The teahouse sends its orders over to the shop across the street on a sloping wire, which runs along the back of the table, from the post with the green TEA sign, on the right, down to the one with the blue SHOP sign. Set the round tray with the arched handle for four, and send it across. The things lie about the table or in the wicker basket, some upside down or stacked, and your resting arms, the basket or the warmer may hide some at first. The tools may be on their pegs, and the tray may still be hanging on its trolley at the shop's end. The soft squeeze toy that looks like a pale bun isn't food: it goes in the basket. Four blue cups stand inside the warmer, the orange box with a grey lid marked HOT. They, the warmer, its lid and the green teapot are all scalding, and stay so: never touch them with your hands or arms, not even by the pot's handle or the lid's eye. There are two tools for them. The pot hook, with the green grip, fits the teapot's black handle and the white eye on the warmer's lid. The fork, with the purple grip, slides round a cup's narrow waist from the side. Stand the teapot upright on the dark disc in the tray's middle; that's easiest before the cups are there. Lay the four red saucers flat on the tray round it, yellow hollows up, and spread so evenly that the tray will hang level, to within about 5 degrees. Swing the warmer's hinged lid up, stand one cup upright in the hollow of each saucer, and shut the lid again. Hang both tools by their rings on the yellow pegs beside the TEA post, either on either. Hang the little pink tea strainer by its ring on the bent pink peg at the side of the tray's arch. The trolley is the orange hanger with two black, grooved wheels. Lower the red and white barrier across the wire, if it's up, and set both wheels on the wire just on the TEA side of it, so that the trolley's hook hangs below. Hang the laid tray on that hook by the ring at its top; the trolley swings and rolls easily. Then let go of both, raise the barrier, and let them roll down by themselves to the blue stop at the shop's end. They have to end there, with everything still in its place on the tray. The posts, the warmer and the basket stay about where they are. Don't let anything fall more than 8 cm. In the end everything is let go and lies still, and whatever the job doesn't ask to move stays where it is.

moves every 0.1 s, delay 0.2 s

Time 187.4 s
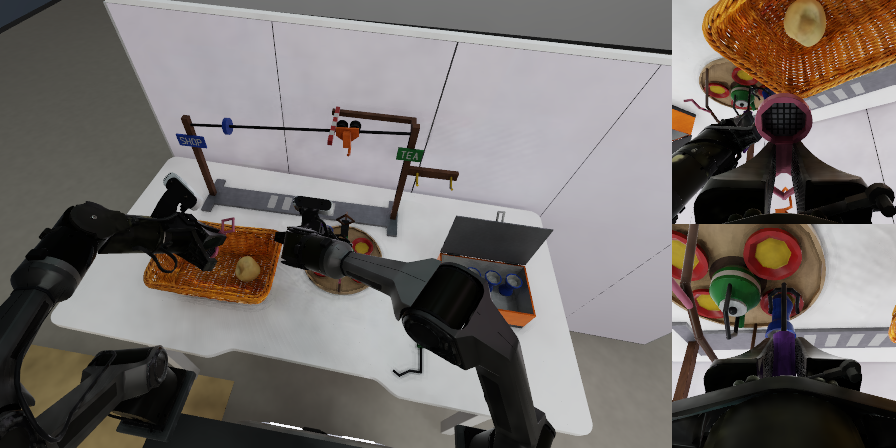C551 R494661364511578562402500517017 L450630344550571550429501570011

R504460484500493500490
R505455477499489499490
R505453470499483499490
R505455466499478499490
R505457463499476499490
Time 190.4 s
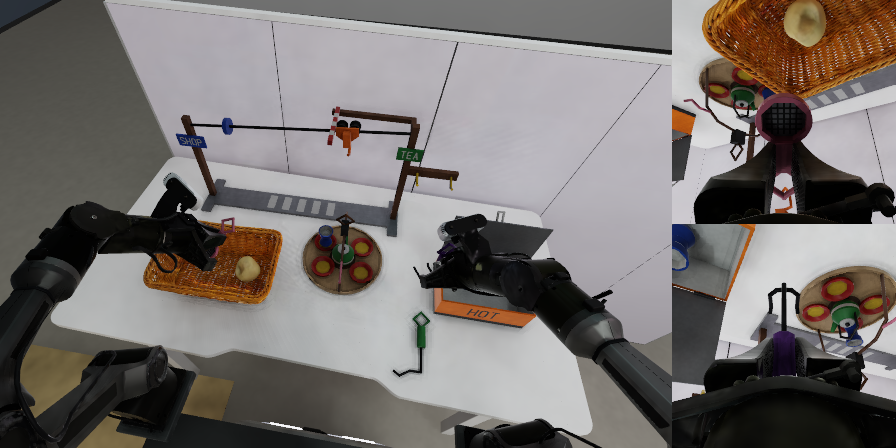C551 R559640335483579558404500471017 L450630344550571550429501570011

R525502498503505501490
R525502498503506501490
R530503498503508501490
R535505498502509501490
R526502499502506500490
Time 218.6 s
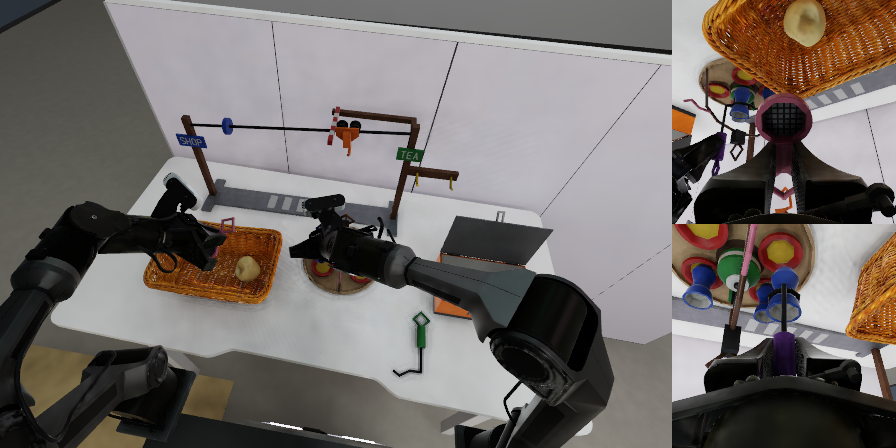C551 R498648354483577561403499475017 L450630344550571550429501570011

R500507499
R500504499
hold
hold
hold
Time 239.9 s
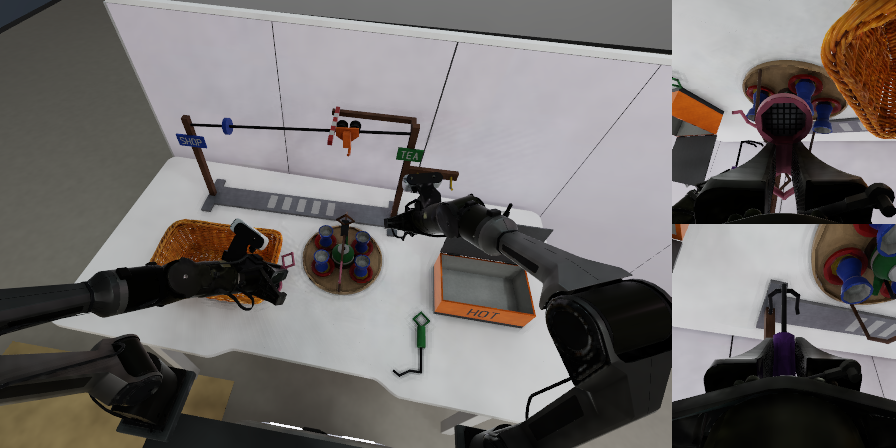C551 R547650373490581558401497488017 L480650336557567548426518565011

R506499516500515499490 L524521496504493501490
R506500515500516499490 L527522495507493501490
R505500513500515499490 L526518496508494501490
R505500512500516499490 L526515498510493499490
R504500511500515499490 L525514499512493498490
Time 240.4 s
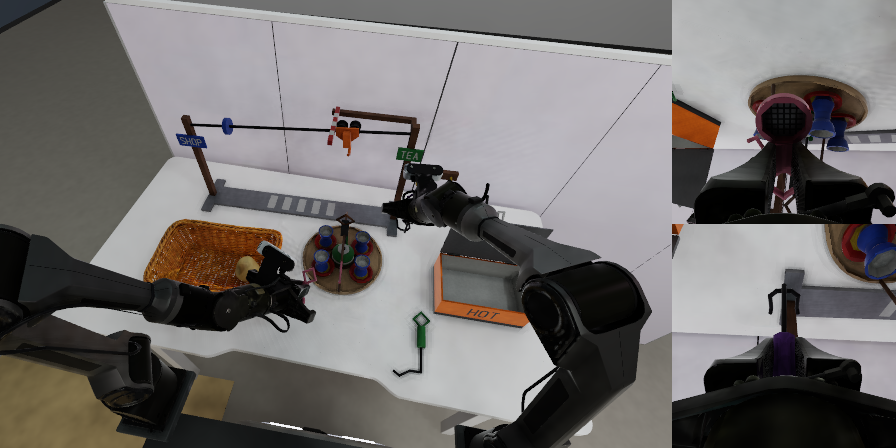C551 R550651379505582557401498512017 L492661332551565556420511559011

R504499509500515499490 L524513499512493498490
R503498507501511498490 L517507500509495498490
R503498506501509498490 L514505500509496498490
R502497506501508498490 L512506500508497498490
R502497506501507499490 L511506500508497498490
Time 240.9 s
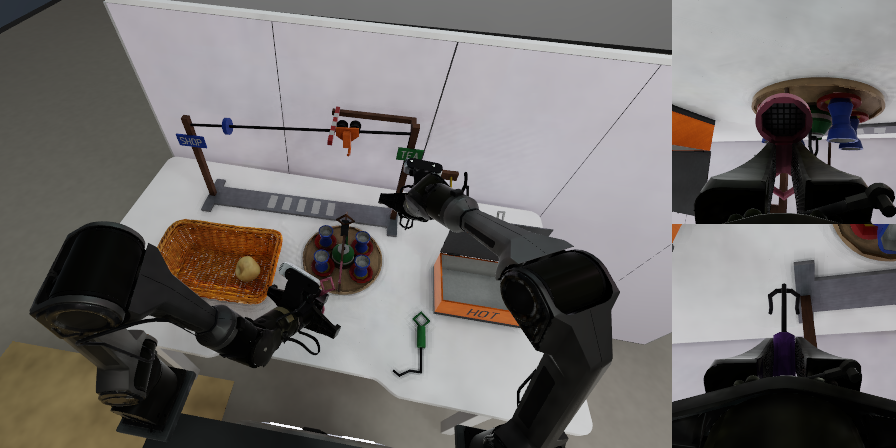C551 R550652382515582555404499528017 L500666332547558567417505555011

R502497505502506499490 L510504501507497498490
R502497504502505498490 L509503500507498498490
R502497504501504498490 L507502500506498498490
R502496504501504498490 L506502500505498498490
R502496504501505498490 L507502500505498498490
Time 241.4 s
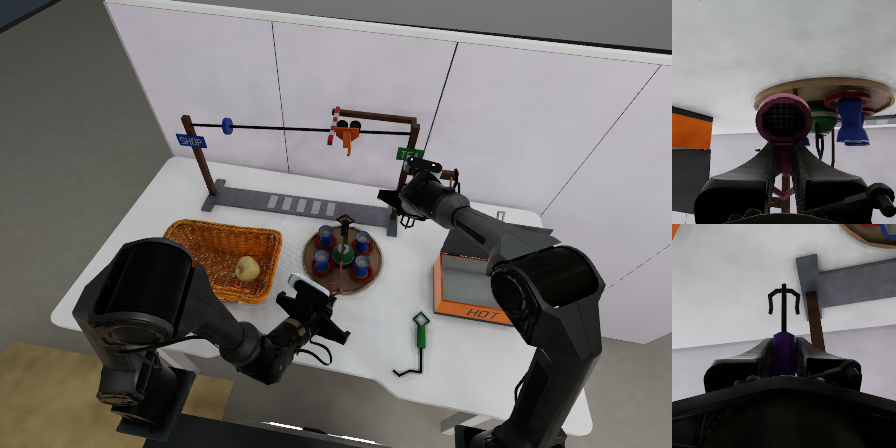C551 R551653383520582554407499536017 L504669331546551573415501553011

R501496504502505498490 L507502500505499498490
R501496503502503498490 L504500500504499498490
R501496502 L502499500503500498490
R501496502 L501498500
R501496502 L501498500
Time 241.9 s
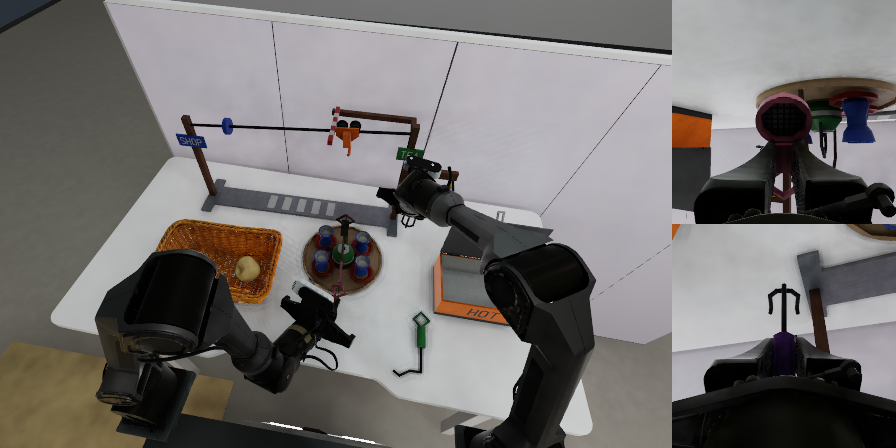C551 R551653384522582553409499541017 L505670331545547576414500551011

R501496502
R501497502
R501498501
hold
hold
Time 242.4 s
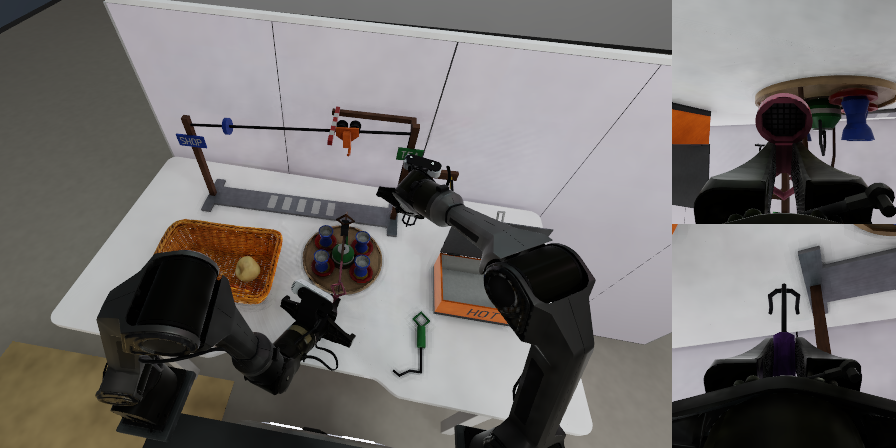C551 R551652384524581554409500541017 L505669332546546576414500551011

hold
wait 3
R500500502
R500500504
R501500508
R502502511
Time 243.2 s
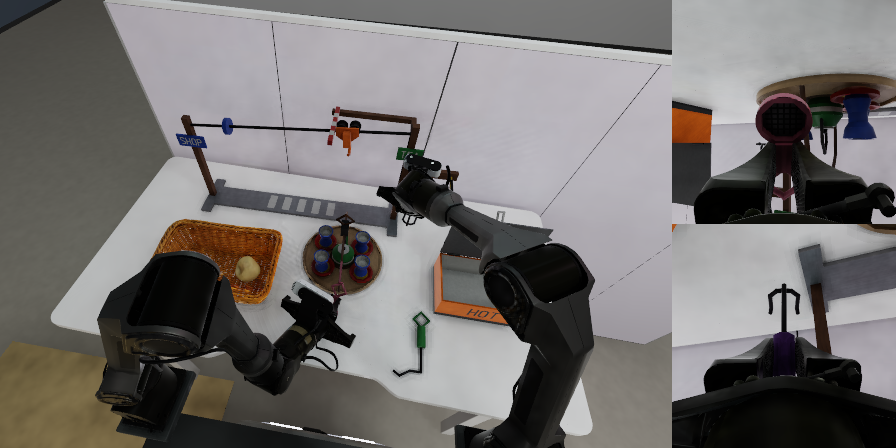C551 R551652385524581554409500541017 L506669331546545576414500552011

R504503513
R504504514
R505505514 L500501502
R505506514 L501501504
R504508511 L501502509
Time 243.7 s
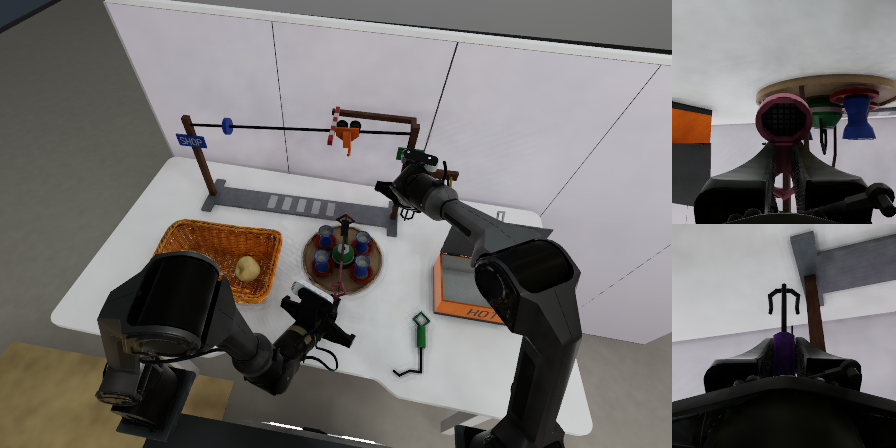C551 R551653390524580555408500540017 L506669331546546576414500552011

R504509509 L501503514
R503508505 L501504517
R503506503 L501504516
R502503502 L502504513
R502501502 L503504511
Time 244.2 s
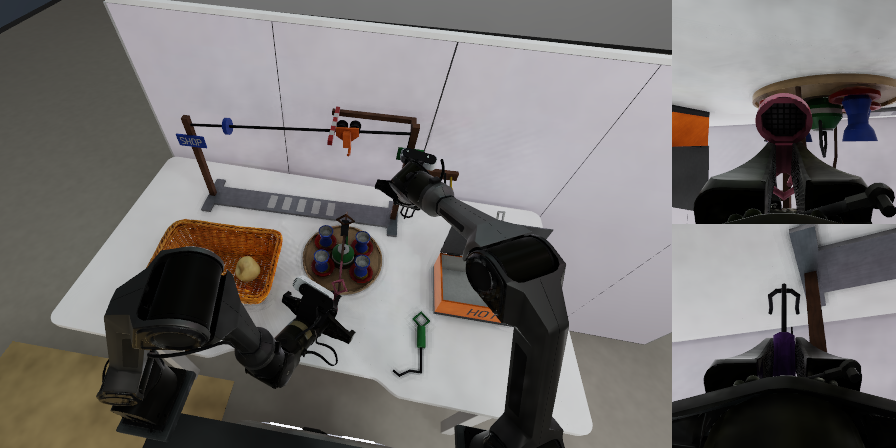C551 R552656393524581554409501541017 L506671336546545576415499553011

R501501502500500501526 L503503508
R501501502500500501526 L503502506
R501501502500500501519 L503500504
L503500504
R498497498 L503500504500498499530
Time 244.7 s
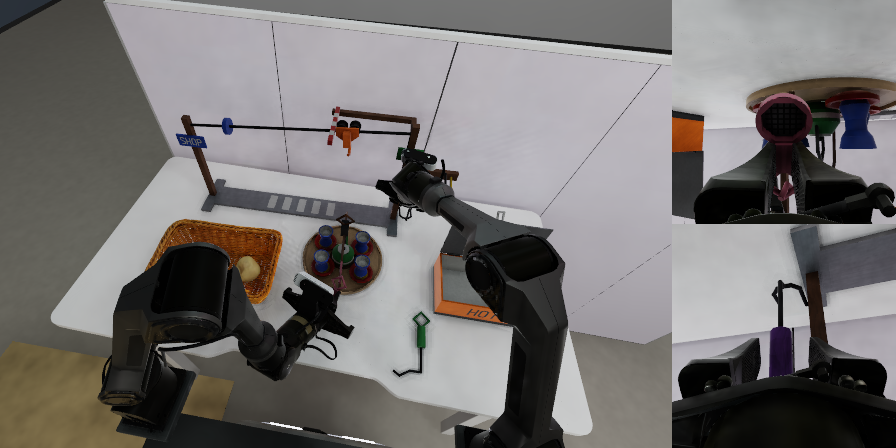C551 R552656394524581553409500541042 L506672337547546576415499553011

R497492494 L503500504500498499530
R495487484498499501500 L502500503500499499521
R495482474496498501500 L500499502
R495487461492497500500 L497498499
R496495454488496500500 L497497495
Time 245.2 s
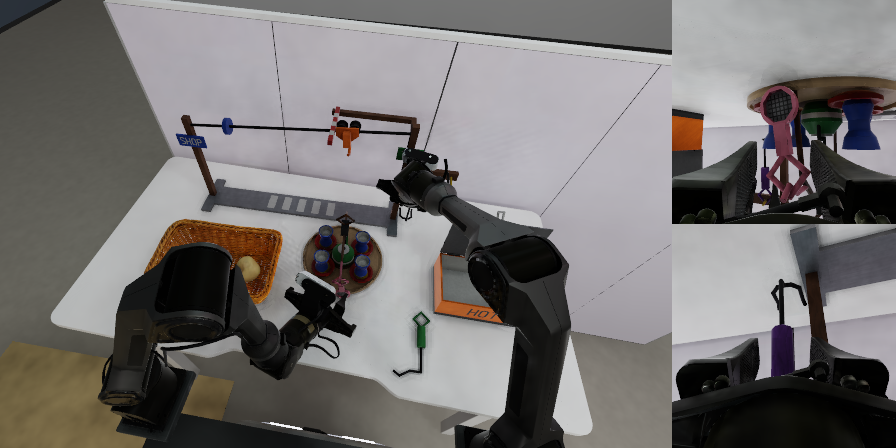C551 R552653390522582552408500540042 L507672338546545576415500552040

R497500457488496500500 L496497494
R499507457487496501500 L494493492
R500511456486496501500 L492490490501499500500
R501514453485495501500 L492488489
R501510463488496501500 L493490491502499500500
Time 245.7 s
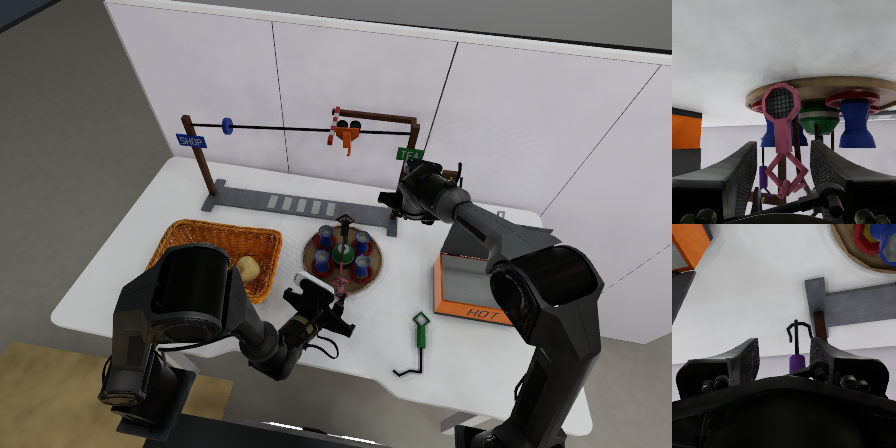C551 R551655373518590539406504534042 L505671336546545577414501551040

R502510463488496501500 L494486496503497500500
R503511461487496502500 L495482499504496499500
R503513455485496502500 L495478501505495498500
R503511463488497502500 L498481501505496498500
R503510462488497503500 L502479507506494497507
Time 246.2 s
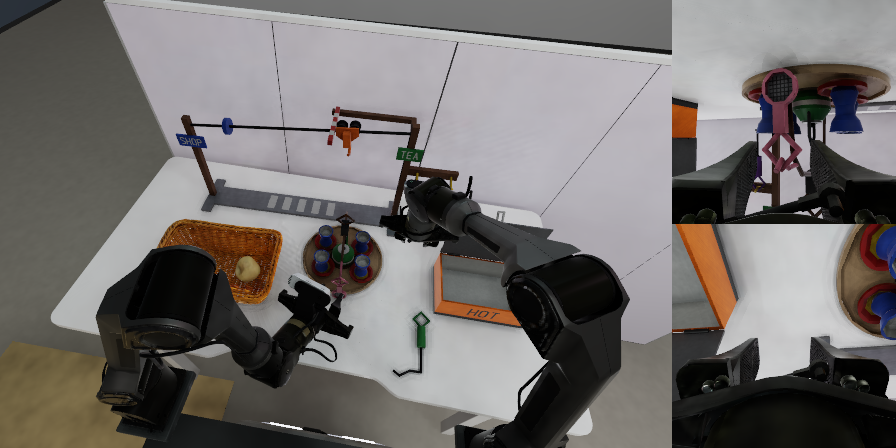C551 R551659360514596526404506527042 L503666336542543580412500547040

R504511459487496503500 L504476513506491497507
R504513454486496504500 L505472518507490496500
R503511463489497503500 L503477515506491497500
R502511462488497503500 L503480520505490498500
R502511459487497504500 L504481524505489499500
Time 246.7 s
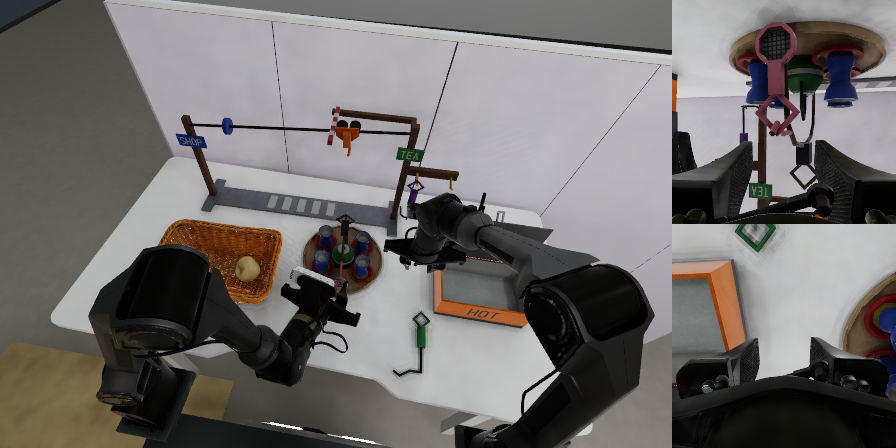C551 R552664346508599511402506521042 L505658340535535587407501537046

R503513454486497504500 L505483527505488499500
R503510461488497504500 L503488522504490500500
R502509466489498504500 L502492520503491501500
R502507470491498503500 L502495518502492502500
R502506471491499503500 L502497517501493502500
